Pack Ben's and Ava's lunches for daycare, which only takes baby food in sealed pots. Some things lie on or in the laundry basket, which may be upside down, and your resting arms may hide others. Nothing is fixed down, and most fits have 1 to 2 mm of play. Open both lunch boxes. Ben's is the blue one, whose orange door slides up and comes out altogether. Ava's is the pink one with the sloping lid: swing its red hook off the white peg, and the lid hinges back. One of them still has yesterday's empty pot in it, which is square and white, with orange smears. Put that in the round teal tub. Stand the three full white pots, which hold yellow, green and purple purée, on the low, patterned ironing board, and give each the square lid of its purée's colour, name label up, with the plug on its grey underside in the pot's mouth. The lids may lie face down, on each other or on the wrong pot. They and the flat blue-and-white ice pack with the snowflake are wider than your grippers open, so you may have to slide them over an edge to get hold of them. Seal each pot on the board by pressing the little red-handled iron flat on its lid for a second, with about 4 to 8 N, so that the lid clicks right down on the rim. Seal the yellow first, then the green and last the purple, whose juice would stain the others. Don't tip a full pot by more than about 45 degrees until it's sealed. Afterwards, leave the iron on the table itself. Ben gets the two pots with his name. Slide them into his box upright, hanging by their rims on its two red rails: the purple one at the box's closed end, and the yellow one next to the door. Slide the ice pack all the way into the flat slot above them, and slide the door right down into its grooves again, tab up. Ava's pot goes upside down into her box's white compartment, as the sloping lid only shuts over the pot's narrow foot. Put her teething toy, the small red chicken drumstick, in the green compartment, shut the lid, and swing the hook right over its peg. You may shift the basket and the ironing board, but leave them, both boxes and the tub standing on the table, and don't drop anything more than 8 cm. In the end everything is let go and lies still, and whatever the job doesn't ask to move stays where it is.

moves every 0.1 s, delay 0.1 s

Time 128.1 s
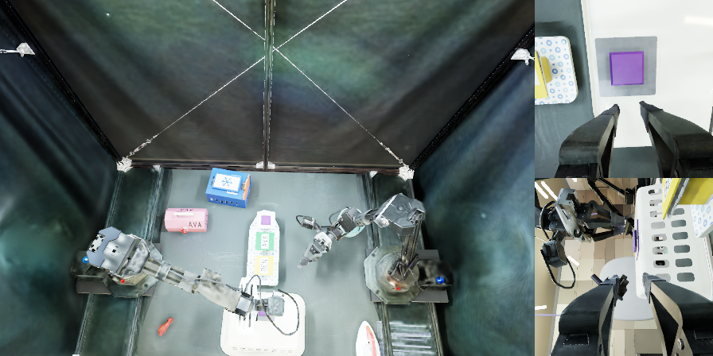C565 R534780302423496437498600497021 L495779270524597499495500400019

R517504466500499497500
R512504476
R509504481500498498500
R509505482501498499500
R509504482501497499500
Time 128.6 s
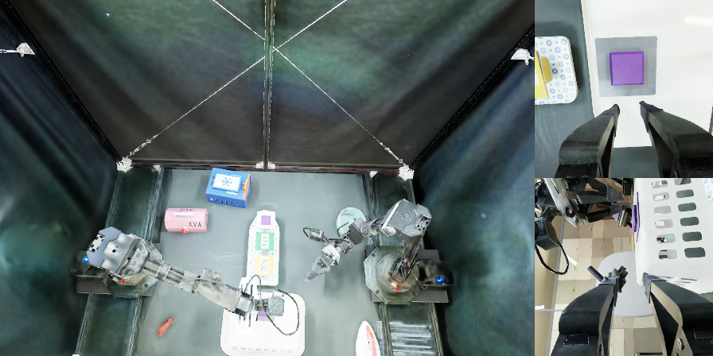C565 R539780291423498436499600498021 L495779270524597499495500400019

R508504483500497498500
R507504486
R506505488
R506505488500498498500
R506505488
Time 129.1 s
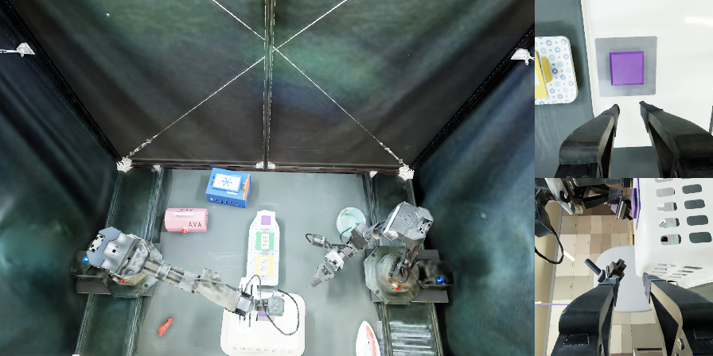C565 R542780285424499435499600499021 L495779270524597499495500400019

R506504489
R505504491
R503505493
R503505495
R503505496
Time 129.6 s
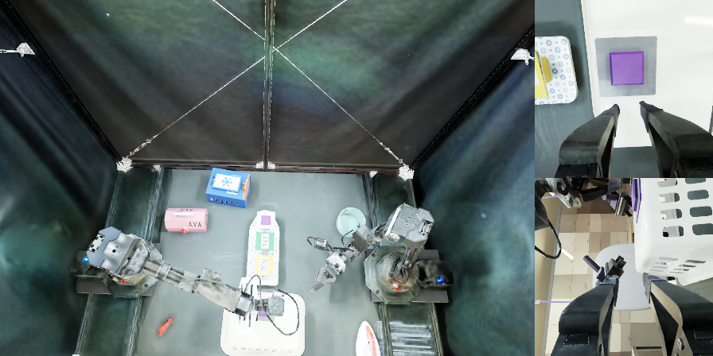C565 R543780283425499434499600500021 L495779270524597499495500400019

R502504496
R502504496
R502504496
R502505497
R501504498
R500503499
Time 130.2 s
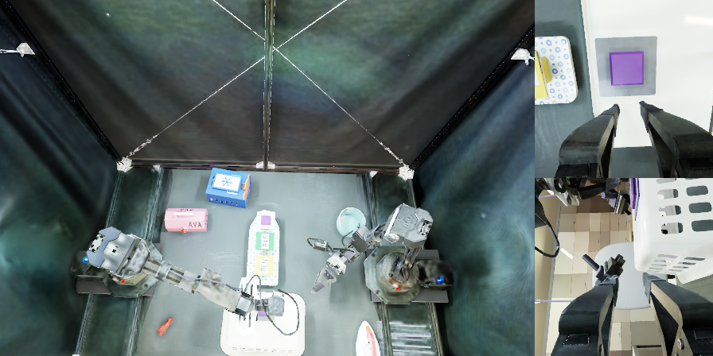C565 R544781282425499434500600499021 L495779270524597499495500400019

hold
hold
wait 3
L502504500
L503507500
L503510500
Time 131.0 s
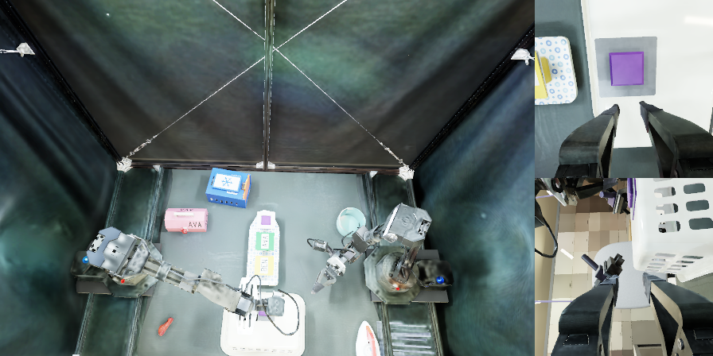C565 R544781282425500434501600499021 L496780270524597498495500400019

L502508501
L502507501
L502508502
L503510502
L502509502
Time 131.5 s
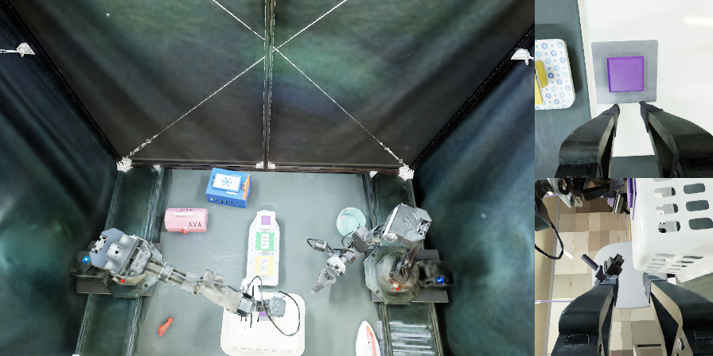C565 R544781282425500434501600499021 L497783270524597498495500400019

L501507502
L500504502
L501502503
L501501502
L501501502
hold
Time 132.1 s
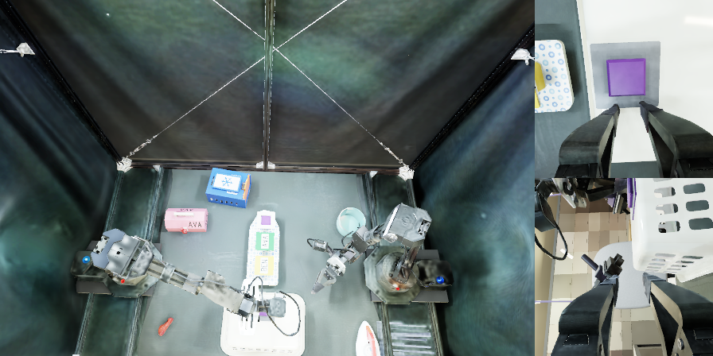C565 R544781282425500434501600499021 L497785270524597498495500400019

hold
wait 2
L506498499
L513496499500500499500
L518495499
L519495499
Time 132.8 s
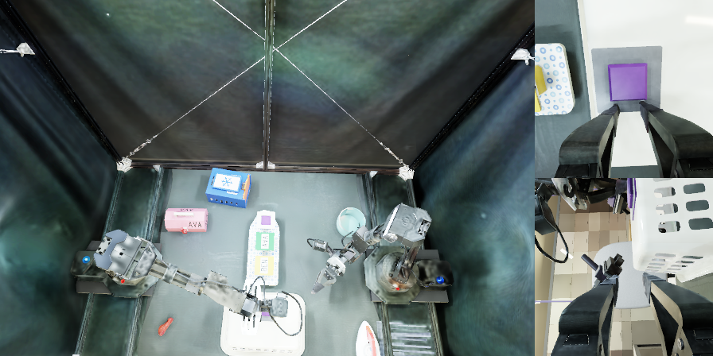C565 R544781282425500434501600499021 L500785270524597499495500400019

L517496499
L517495499
L517495498
L517496499
L517496498
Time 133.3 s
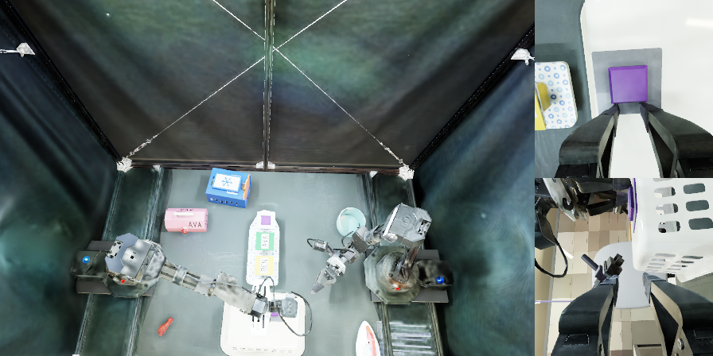C565 R544781282425500434501600499021 L506785270524597499495500400019

L517495498
L517494499
L517495499
L517495499
L517496499
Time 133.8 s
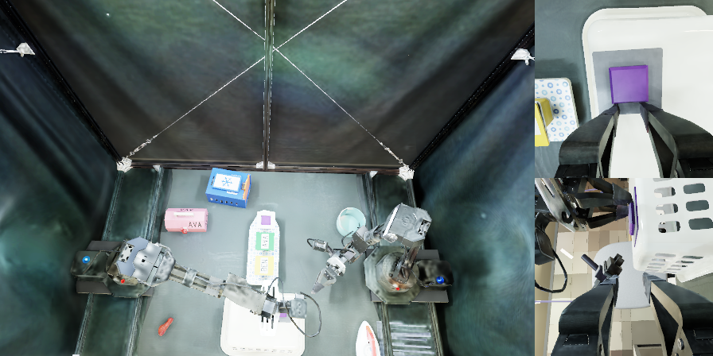C565 R544781282425500434501600499021 L513785269523597499495500400019

L517495499
L516495499
L516495499
L516495499
L517494499
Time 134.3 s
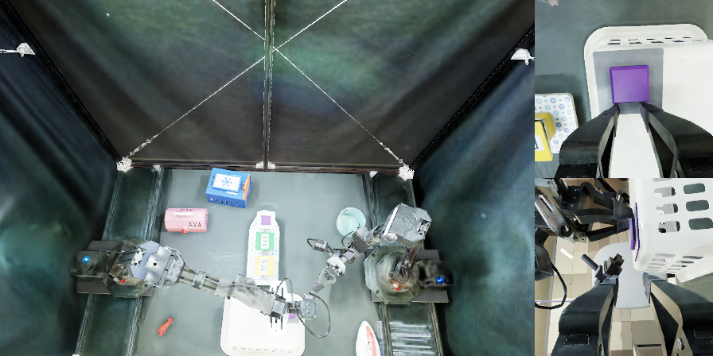C565 R544781282425500434501600499021 L519785269523597499495500400019

L517494499
L512495499
L506495500
L501493499
L498491497499501498500
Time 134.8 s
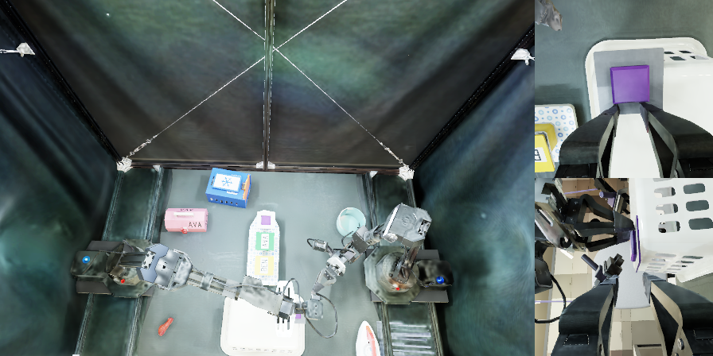C565 R544781282425500434501600499021 L522785269523597499495500400019

L495486498
L492480499
L491476500500500499500
L490473501
L493476499
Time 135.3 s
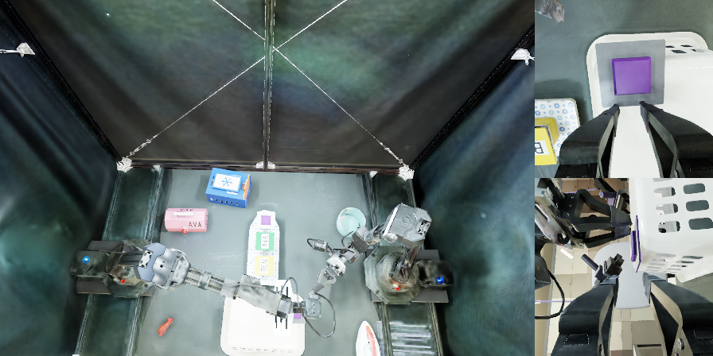C565 R544781282425500434501600499021 L520783269522598499495501400019

L496480498
L498484497
L498485497
L499485497
L499484497
L498488497
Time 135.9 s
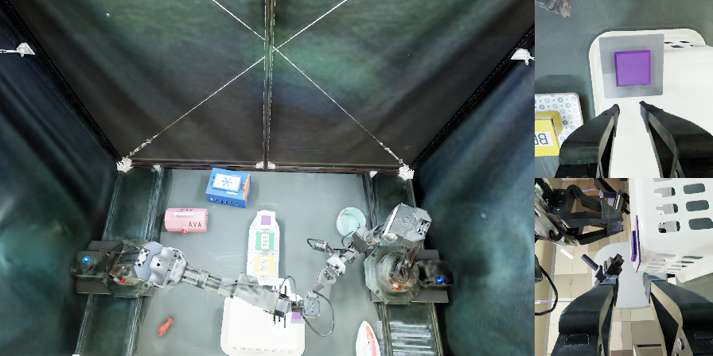C565 R544781282425500434501600499021 L519780270523597499495500400019

L499493498
L500497499
hold
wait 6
R492506493501499500500
R483513485501497500500
